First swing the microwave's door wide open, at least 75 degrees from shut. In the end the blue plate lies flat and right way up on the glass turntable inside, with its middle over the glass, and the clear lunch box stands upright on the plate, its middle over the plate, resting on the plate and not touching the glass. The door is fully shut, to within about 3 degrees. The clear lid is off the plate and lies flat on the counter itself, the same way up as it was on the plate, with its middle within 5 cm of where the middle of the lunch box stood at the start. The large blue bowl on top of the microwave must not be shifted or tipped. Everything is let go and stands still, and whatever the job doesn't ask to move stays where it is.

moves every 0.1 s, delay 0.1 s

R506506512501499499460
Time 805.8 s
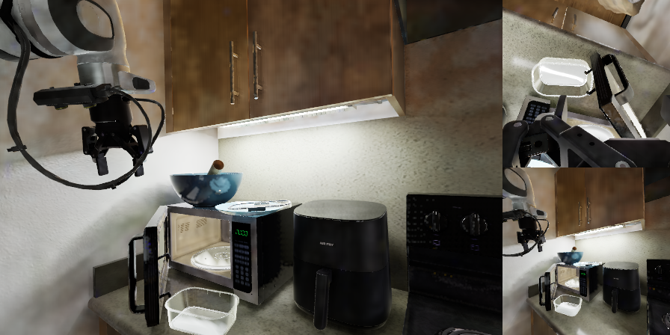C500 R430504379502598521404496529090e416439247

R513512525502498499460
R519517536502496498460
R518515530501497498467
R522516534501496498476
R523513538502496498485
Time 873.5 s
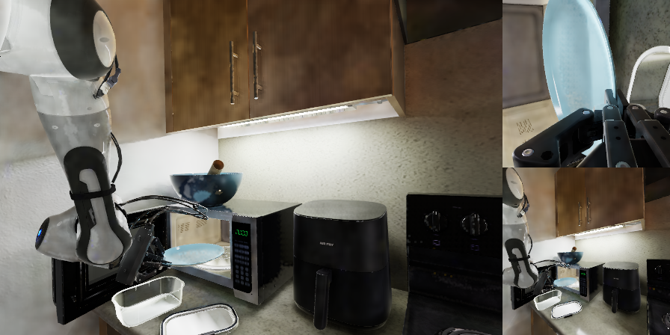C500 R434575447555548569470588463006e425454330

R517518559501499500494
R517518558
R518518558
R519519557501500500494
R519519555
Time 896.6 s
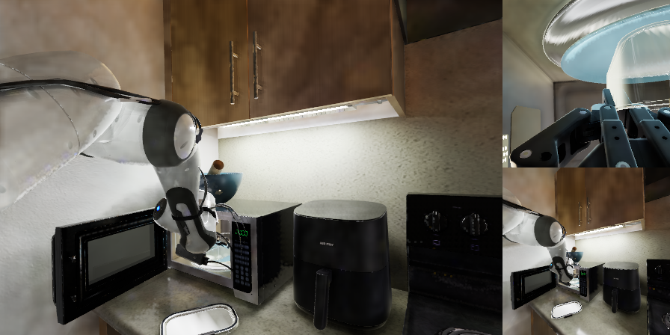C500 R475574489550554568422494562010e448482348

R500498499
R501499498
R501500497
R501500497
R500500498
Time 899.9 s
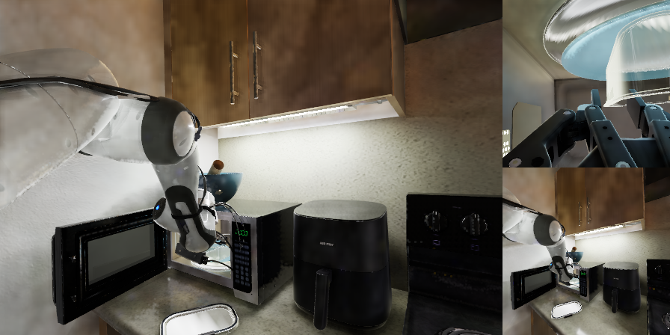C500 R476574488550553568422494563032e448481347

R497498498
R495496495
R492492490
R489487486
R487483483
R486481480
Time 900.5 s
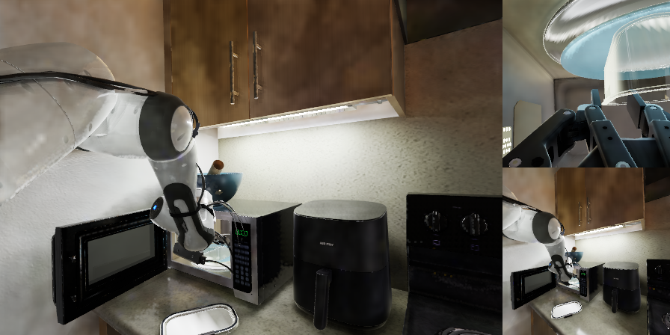C500 R473572486550553568422493562032e447478346

R486481478
R487481477
R482476469
R476470462
R471465455
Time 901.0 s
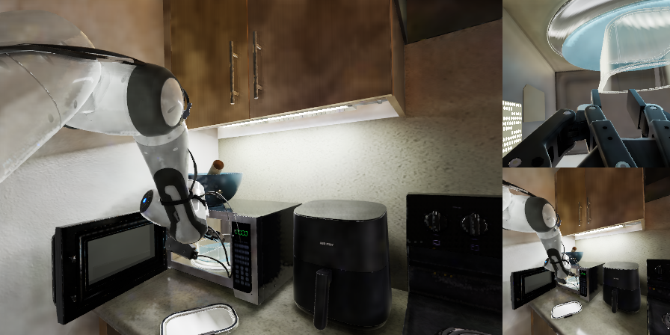C500 R468565479550553568422493562032e444468340

R468461451
R468460448
R469460446
R470461445
R471462445
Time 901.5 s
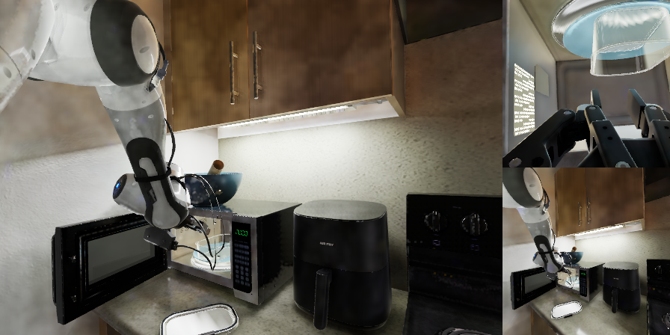C500 R457553466549552569421493561032e439454330

R480472459
R489483473
R497492485
R500499494
hold
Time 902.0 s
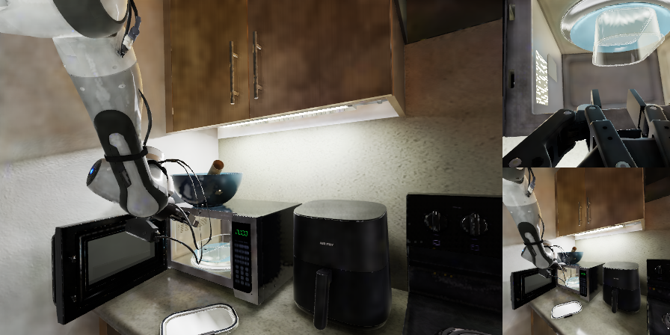C500 R450545454550552569421494562032e434445318

hold
hold
R499499502
R499499503
R499498503
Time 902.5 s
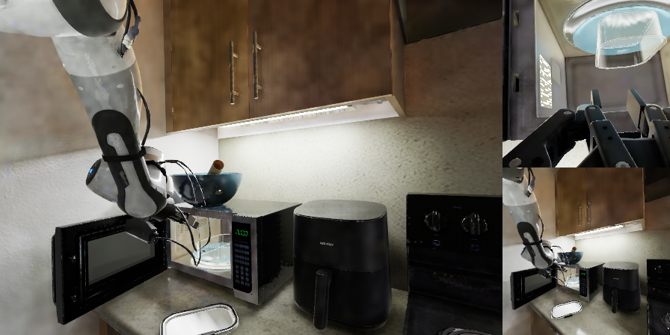C500 R451545454551553568423493563032e434445318

R499498503
R500498503
R500499502
hold
hold
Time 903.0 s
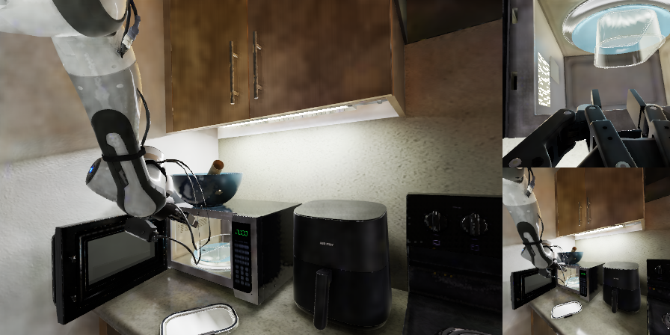C500 R450545454551553568422494563032e434445318

hold
hold
R488494496497495502468
R475487492494490503468
R465481489491487504470
R460475484491485504480
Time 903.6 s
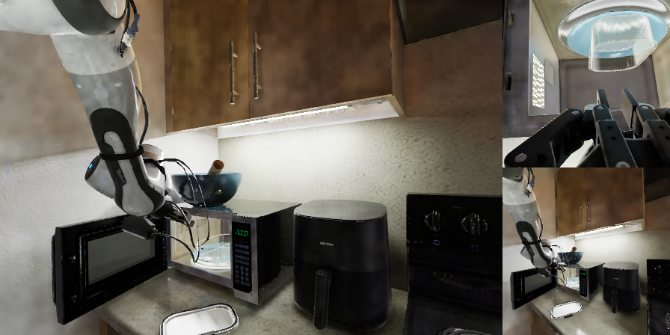C500 R445543454545557569419495558011e434444316

R459474480490484504489
R460477477490484504500
R461478475490484504500
R460478474490484504500
R461479474490485504500
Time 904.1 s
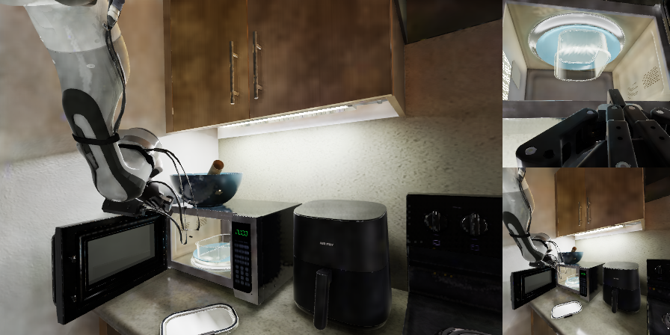C500 R429534451528568568409496541000e432440308

R460479474490485503500
R460479474490484503500
R461480475491484503500
R459486479492484501500
R458491483494485500500
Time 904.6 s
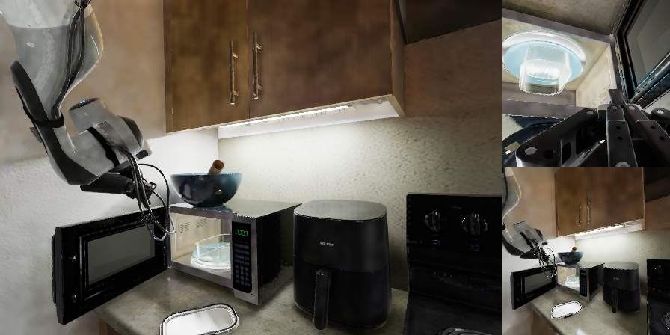C500 R413526445511578562403496523000e428437301

R456497485494485499500
R468501488495490499500
R466502490495490498500
R464502493495490498500
R457502495494488498500
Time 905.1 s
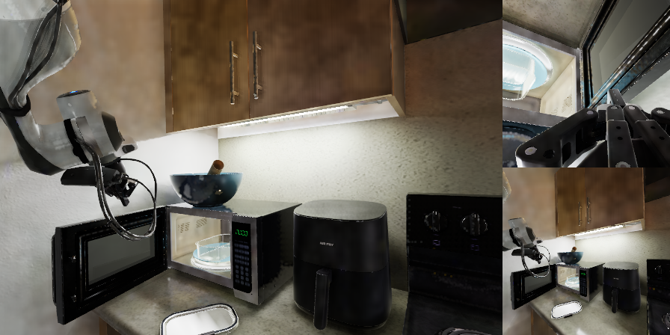C500 R398525442502581558400497506000e425436299

R464501498495491498500
R462502501495490499500
R459503503495490499500
R454505503494488499500
R462504504495491499500
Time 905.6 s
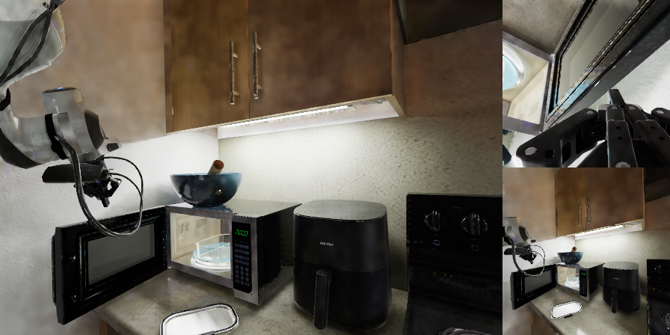C500 R383525440496584554400500492000e424437301

R460506504495490500500
R459508505495490499500
R454510504494488499500
R463509504495491500500
R473521505496494500500
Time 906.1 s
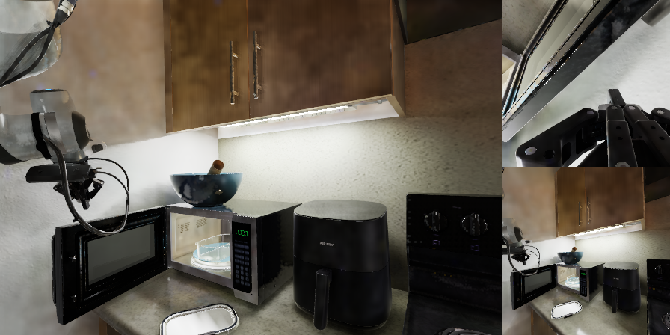C500 R370527440491587549402501479000e423439306

R484533506497497500500
R490539505498498500500
R498538504
R504534502501502501500
R512524498502504500500
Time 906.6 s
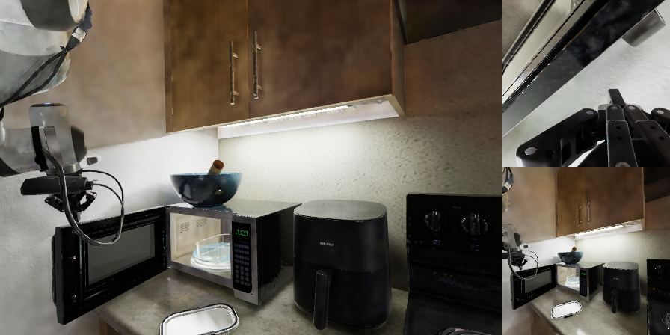C500 R365539440488589544404500473000e424442313

R517517493502506500500
R522508488502507500500
R527503484503508500500
R537499479503510500500
R546498474503513499500
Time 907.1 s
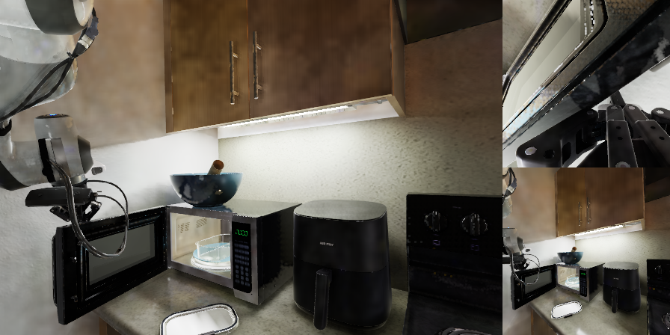C500 R371543438489589545403499478000e425441312

R547498473503513500500
R550498473503513500500
R550498474503513500500
R552498475503514500500
R541498479502512501500
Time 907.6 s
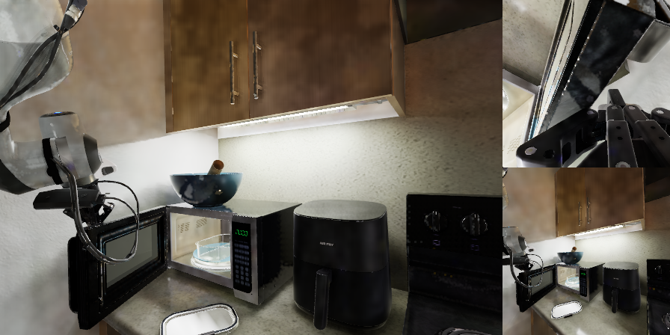C500 R387543431496588548401501490000e425438303

R542497481503512501500
R543497483503512501500
R548497484503513501500
R540497487503511501500
R541498489503512501500
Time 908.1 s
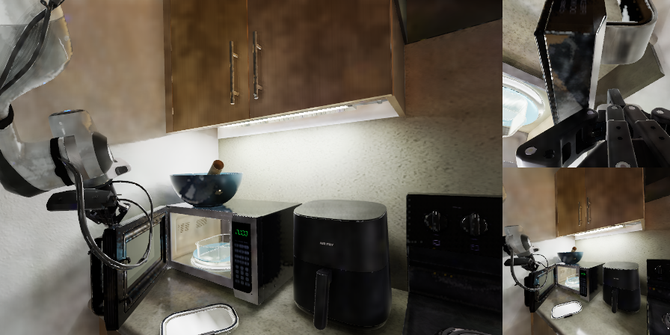C500 R402543427502587549400502501000e425436297

R543498491503512502500
R548497493503513501500
R539498494503511501500
R540498497503511501500
R541498499503511501500
